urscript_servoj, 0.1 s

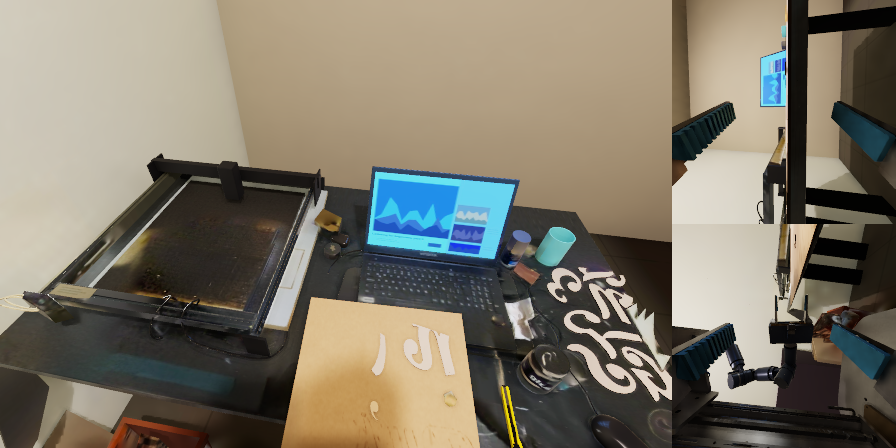R joints 112 -45 -42 79 -126 -82 54, 155 -199 13, 44 90 5, 12 0 -99, 92. L joints -43 -116 119 -62 30 -60 115, 284 24 0, 85 -51 13, 13 -3 -99, 92. Torso joints 529. Base. Camera 152 4 687, 75 1 -66, 1 -100 1
servoj([1.9621, -0.7940, -0.7400, 1.3834, -2.2016, -1.4293, 0.9367]) # right
rq_move(1) # right
servoj([-0.7523, -2.0268, 2.0726, -1.0738, 0.5311, -1.0422, 2.0058]) # left
rq_move(1) # left
set_torso([0.529])
set_base([0.000, 0.000, 0.0000])

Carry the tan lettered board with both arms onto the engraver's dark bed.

rq_move(0) # right
servoj([-0.7839, -2.0486, 2.1218, -1.0201, 0.4443, -1.0273, 2.0785]) # left
set_base([0.000, 0.000, 0.0003])
